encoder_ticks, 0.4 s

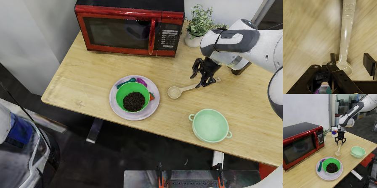R joints -32 32 24 -113 7 132 -128, 567 -34 71, -12 33 -94, -94 -35 0, 52. Camera 82 233 889, 46 -1 -89, -1 -100 0
1681,2407,2319,764,2132,3551,593,52

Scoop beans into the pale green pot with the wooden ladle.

1699,2448,2309,752,2126,3605,594,46
